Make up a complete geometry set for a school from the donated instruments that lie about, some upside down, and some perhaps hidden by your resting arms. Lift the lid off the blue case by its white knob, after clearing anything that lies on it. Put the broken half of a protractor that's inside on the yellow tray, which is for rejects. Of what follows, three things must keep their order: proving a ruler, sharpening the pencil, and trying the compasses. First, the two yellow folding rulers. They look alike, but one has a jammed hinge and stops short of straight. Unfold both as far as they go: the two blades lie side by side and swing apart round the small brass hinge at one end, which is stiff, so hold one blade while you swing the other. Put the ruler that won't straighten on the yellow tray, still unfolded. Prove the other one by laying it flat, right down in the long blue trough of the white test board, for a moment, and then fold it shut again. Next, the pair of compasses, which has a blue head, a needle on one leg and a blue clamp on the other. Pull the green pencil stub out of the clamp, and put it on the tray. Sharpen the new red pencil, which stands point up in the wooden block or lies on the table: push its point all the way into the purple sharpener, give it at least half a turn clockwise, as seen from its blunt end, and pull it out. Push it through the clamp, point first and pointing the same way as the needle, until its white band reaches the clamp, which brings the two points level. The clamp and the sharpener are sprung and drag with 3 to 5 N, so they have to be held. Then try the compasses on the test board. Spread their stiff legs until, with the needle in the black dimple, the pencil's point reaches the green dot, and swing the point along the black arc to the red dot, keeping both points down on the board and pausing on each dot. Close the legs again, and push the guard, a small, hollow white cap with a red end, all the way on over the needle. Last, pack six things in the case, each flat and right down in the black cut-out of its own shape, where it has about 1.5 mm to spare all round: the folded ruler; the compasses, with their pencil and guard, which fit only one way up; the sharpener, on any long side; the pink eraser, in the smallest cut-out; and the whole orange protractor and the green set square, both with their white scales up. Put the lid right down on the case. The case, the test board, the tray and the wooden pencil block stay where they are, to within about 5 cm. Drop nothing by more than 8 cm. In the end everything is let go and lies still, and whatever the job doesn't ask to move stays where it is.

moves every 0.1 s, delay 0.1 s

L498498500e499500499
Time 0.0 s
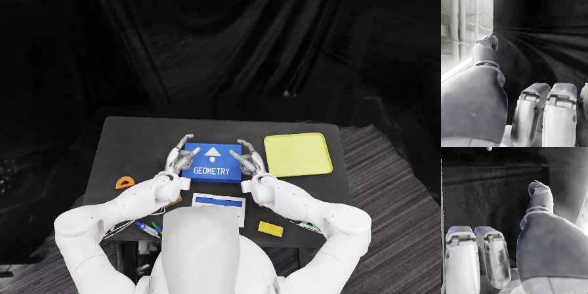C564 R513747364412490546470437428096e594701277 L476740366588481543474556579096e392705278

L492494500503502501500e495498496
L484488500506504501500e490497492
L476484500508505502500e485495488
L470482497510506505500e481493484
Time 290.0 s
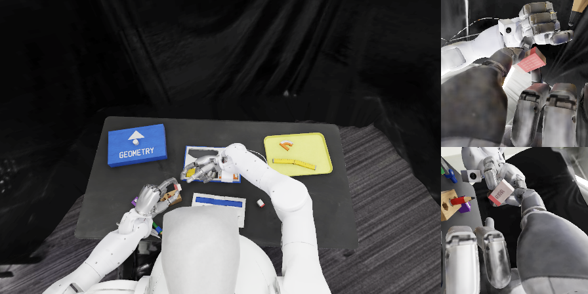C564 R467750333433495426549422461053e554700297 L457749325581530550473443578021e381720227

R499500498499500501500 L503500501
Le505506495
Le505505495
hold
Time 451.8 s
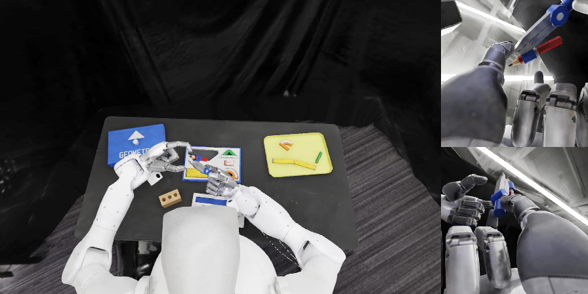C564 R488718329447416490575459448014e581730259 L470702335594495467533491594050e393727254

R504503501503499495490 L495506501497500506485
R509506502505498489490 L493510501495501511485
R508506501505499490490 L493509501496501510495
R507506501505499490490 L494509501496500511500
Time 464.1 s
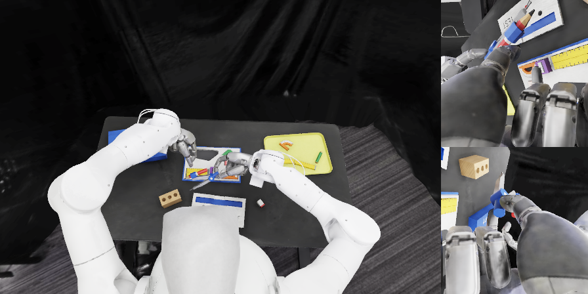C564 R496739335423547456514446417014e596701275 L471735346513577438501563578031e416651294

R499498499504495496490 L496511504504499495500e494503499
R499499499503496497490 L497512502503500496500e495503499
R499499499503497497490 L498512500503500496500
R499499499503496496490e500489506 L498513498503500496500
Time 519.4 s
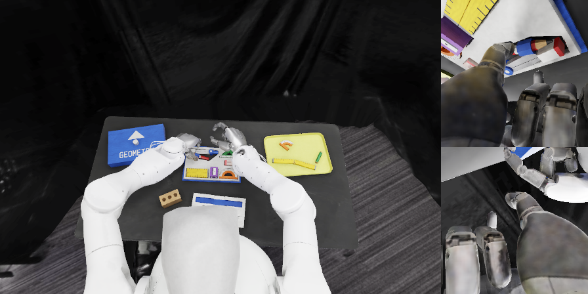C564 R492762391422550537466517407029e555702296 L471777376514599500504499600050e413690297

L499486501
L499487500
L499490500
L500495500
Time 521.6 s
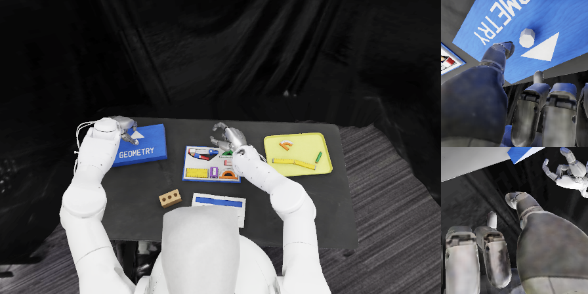C564 R492762391422550537466517407029e555702296 L400763390499600500485500599050e402686292

L500508496500500500484
L499509497500500500494
L499508498
L500507498
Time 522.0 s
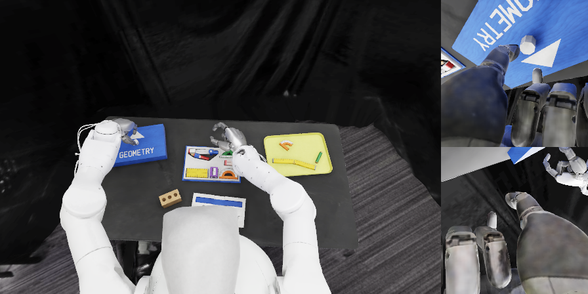C564 R492762391422550537466517407029e555702296 L400766389499600499485501599035e402687292

L500506498
L500505498
L500503499
L499503500
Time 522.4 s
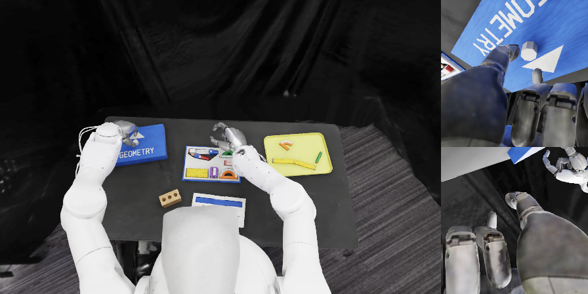C564 R492762391422550537466517407029e555702296 L400769388499600499485501599035e402688291

L499504500
L501505500
L501504500
L501503500
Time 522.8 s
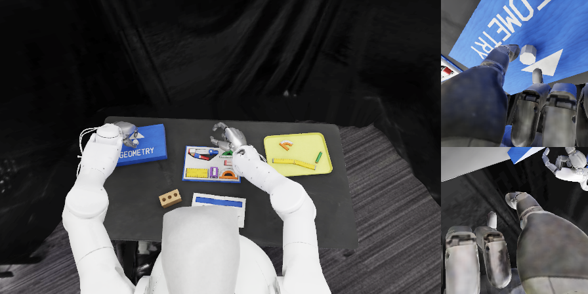C564 R492762391422550537466517407029e555702296 L400771388499600499485501599035e402689292

L500503501
L500503501
L501503500
L500503500
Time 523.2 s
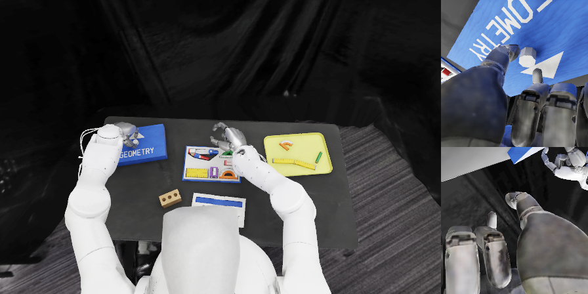C564 R492762391422550537466517407029e555702296 L400772388499600499485501599035e403691292

L500503500
L501502500
L501502501501500500490
L501502501501500500490
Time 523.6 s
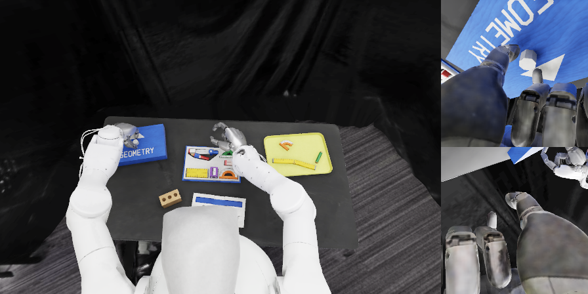C564 R492762391422550537466517407029e555702296 L400773388499600499485500599032e404691292

L501503501
L501503501
L501502500
L500500500500500499487
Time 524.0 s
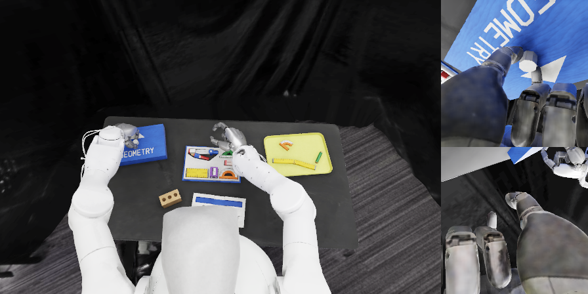C564 R492762391422550537466517407029e555702296 L401774388499600500485500599025e405692292

L500499501500500499487
L500500501500500500494
L500500500500500500494
L500500500500500500494
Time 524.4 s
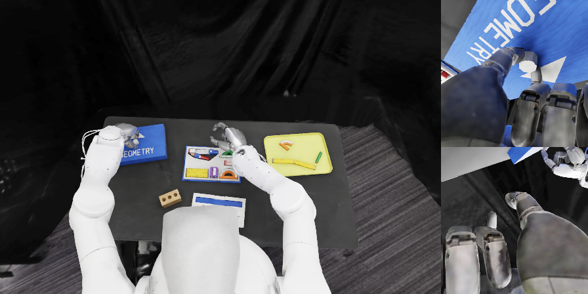C564 R492762391422550537466517407029e555701296 L401774388499600500485500599020e405693292

L500500500500500500504
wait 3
R505497498502500498500 L500497500
R509494496504500495500 L500494500
R512492497505500494500 L499492500
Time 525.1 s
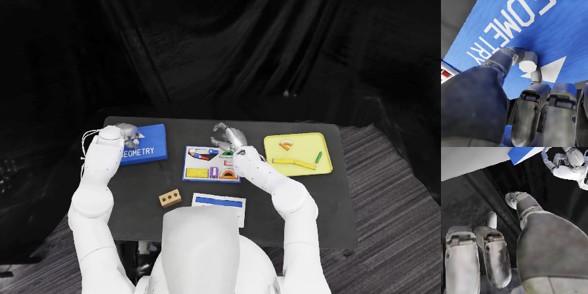C564 R493761391423551538467519408029e557700297 L401774388500600500485500599020e404692292

R511493497505499494500 L499493500
R511494497504499495500 L499490501
R510493497504500495500 L499487500
R510493497504500495500 L499486500
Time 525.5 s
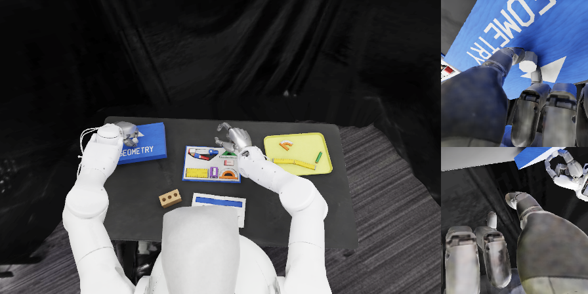C564 R498759389427554541470528409029e562695297 L401770388500600500485500599020e402689291

R510493497504500495500 L499486500
R508495498503500496500 L499489500
R507495498503500497500e509498497 L499490501
R507495498503500496500e510498497 L499490501
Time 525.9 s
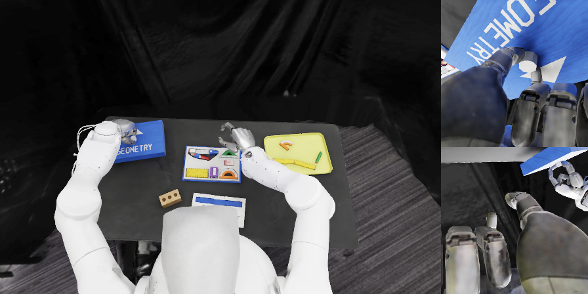C564 R502756388430557544472535411029e566691298 L401764388500600500485500599020e399685290

R508496498503500496500 L499490500
R507495498503500497500 L499491500
R506496498502500497500 L499492500
R505496499502499497500 L500493500
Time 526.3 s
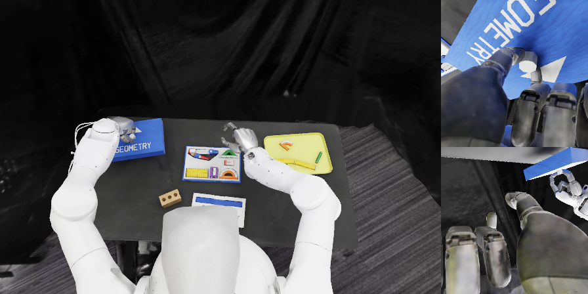C564 R505755387433558546474540412029e569690297 L401760388500600500485500599020e397682290

R504496499502499498500 L499493500
R503497499 L499495500
R506496498503500497500e510500496 L499494500
R510493497505500494500e513496495 L500492500
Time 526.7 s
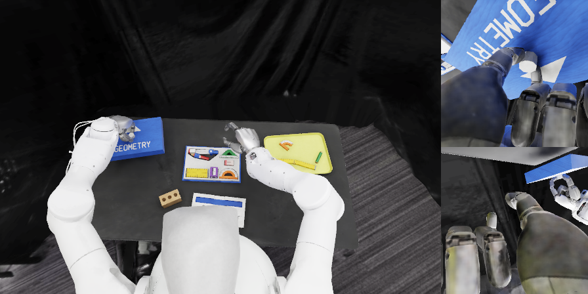C564 R507753386435559547477544413029e571687297 L401758388500600500485500599020e396681289

R512493496504500494500 L500490501
R511492496504500495500 L499491500
R506496499503500497500 L499495500
hold
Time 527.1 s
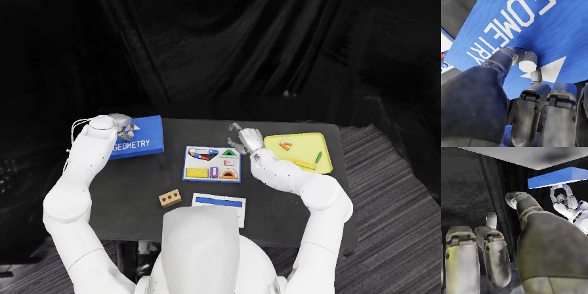C564 R511751385439561551481551416029e575685296 L401754388500600500485500599020e395679289

hold
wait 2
L512500502e503499502
L544501505502503499500e510497507
L583502504503507498500e519495512
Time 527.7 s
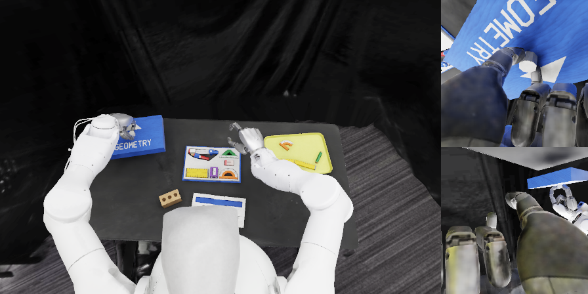C564 R511750385440561551481551416029e575684296 L406754389500600500486500599020e397678290

L610503496502508498500e527494516
L624504482501509499500e533492517
L624505465500509500500e536491515
L611506452499507500500e535491513
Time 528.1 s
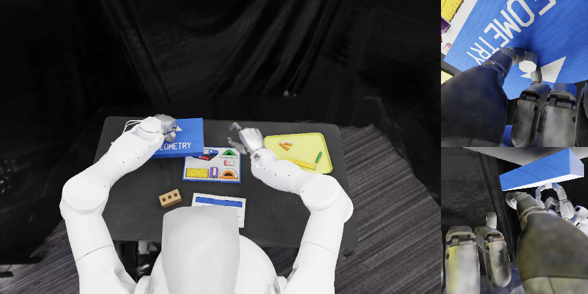C564 R511750385440561551481551416029e575684296 L454756385502600503498497600020e408675296

L589507447498506501500e532492509
L562507453498505502500e526493506
L534504470499503502500e515496503
L512501490e506499501
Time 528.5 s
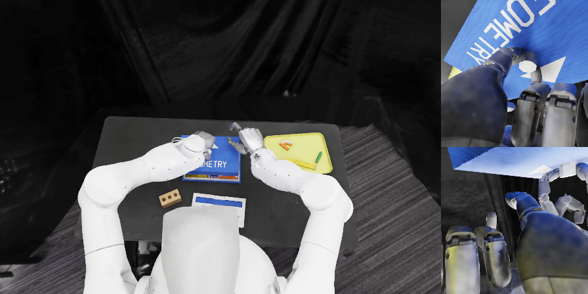C564 R511750385440561551481551416029e575684296 L488759366500600500506500600020e420672300

L502500499
hold
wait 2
L500506500
L500511500
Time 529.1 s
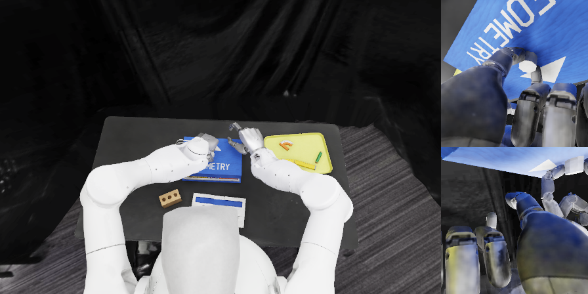C564 R511750385440561551481551416029e575684296 L490760365499600500507500600020e421672301

L501511499
L501509500
L500509500e507499501
L500508499e507497501
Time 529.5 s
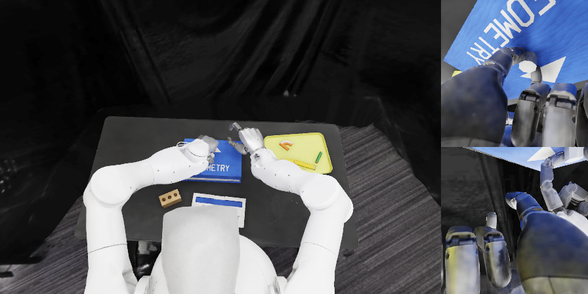C564 R511750385440561551481551416029e575684296 L490764364499600500506500600020e423674301

L501507500
L500504500
L500504500
L500505500501499500500
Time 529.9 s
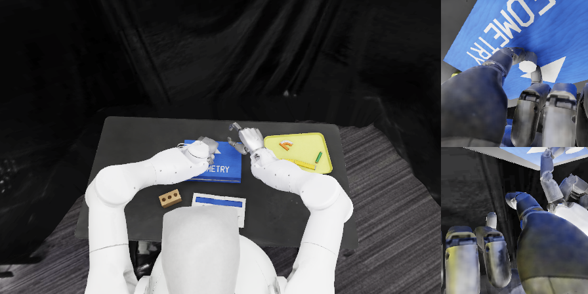C564 R511750385440561551481551416029e575684296 L490767364499600500506500600020e425674301

L500506499e507497501
L500505500e508496501
L501503501
L501504500
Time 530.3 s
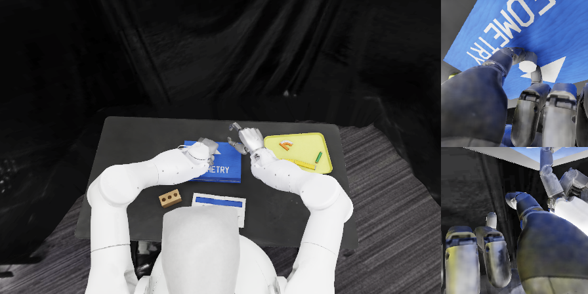C564 R511750385440561551481551416029e575684296 L490769364499600501505499600020e426674302

L501504499
L500502500
L500502500
L500503500e506497501
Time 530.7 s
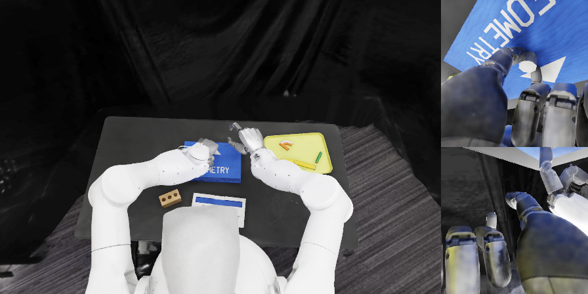C564 R511750385440561551481551416029e575684296 L490770364499600501505500600020e427675302

L500504500e507496501
L501503500
L501503500
L501503500
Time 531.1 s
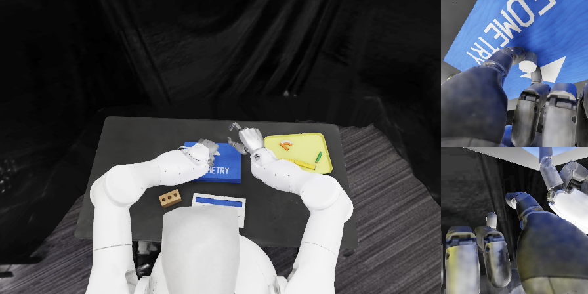C564 R511750385440561551481551416029e575684296 L490772364499600501505499600020e429674302

L500503500
L500503500
L501503500
L501503500
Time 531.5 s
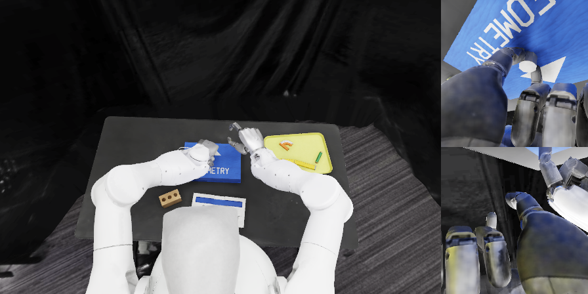C564 R511750385440561551481551416029e575684296 L490773364499600501505500600020e429675302

hold
hold
hold
hold
L500500499500500500514
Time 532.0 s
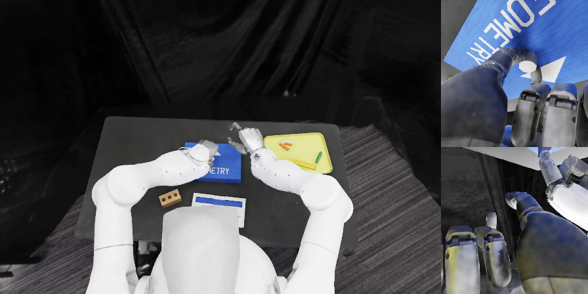C564 R511750385440561551481551416029e575684296 L490773365499600501505499600020e429675302

L500500499500500500509
hold
hold
hold
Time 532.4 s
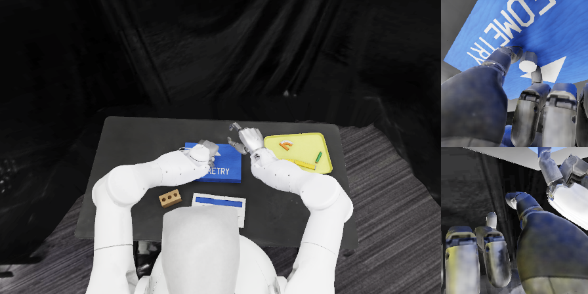C564 R511750385440561551481551416029e575684296 L490773364499600501506499600026e429675302

hold
L500497500500500500507
L500494500500500500507
L500490500
L500487500
L499486500
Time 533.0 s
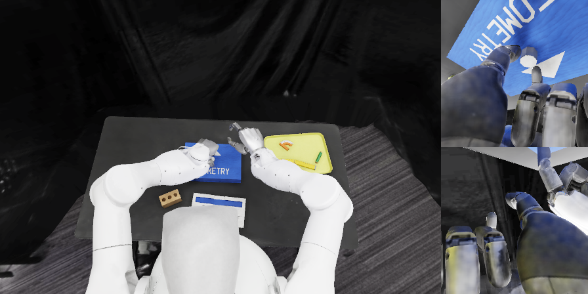C564 R511750385440561551481551416029e575684296 L490770364499600501506499600031e428673302

L499486500
L500486500
L500487500e502485499
L500492500e505488499
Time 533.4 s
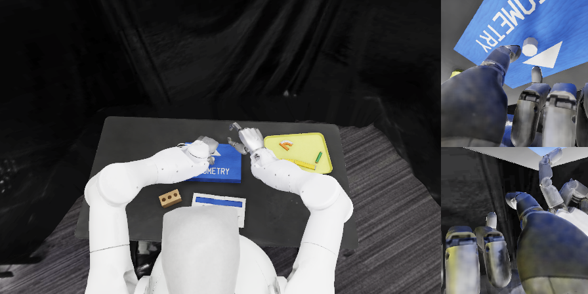C564 R511750385440561551481551416029e575684296 L490764364499600501505499600031e427669301

L501490500
L501487500
L500486500
L500487500
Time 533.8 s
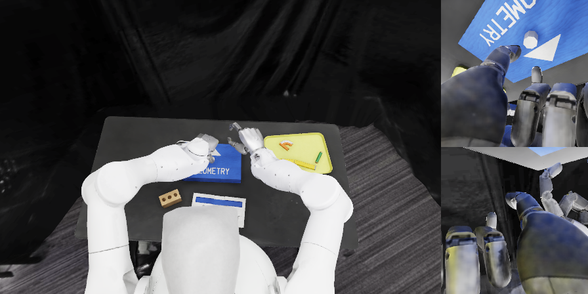C564 R511750385440561551481551416029e575684296 L490759364499600501506499600031e428664301

L500487500
L500486499e503485497
L500491500e505487498
L501497500
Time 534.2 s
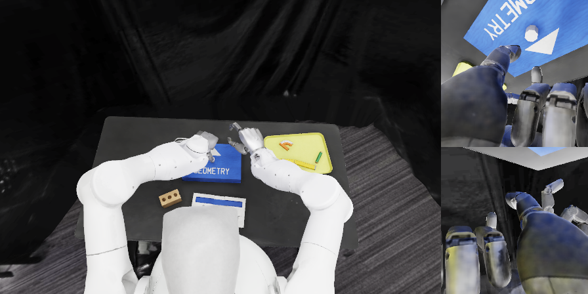C564 R511750385440561551481551416029e575684296 L490754364499600501505499600031e427659300

hold
hold
hold
hold
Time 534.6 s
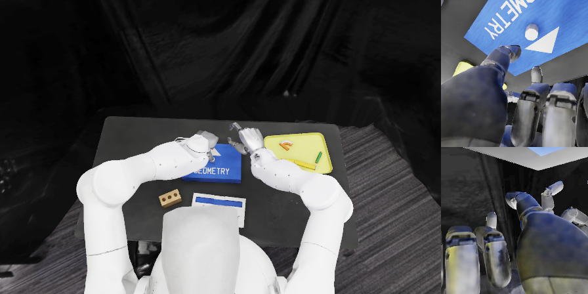C564 R511750385440561551481551416029e575684296 L490754364499600501505499600031e428659300

hold
hold
hold
hold
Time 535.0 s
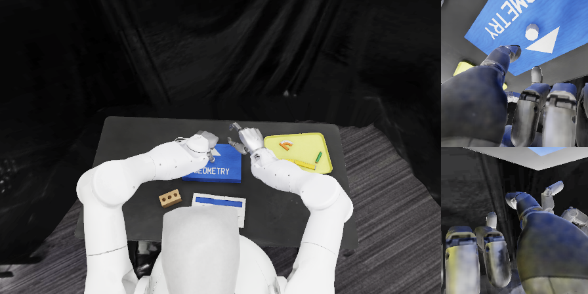C564 R511750385440561551481551416029e575684296 L490753364499600501505499600031e428659300

hold
hold
hold
hold
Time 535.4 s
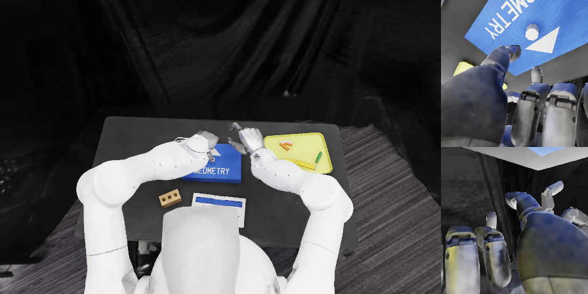C564 R511750385440561551481551416029e575684296 L490753364499600501505499600031e428659300

done
